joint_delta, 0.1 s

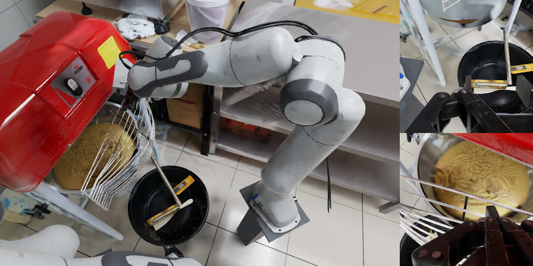R joints 17 -3 23 -128 44 151 113, 463 53 920, 19 58 -79, 95 -31 0, 0. L joints -141 -6 14 -152 33 101 20, -36 116 765, 77 13 -62, 17 -98 1, 58. Camera -186 27 1598, 51 -23 -83, -41 -91 0

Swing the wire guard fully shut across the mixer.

R505543506535505529509500 L503502499498500503500499
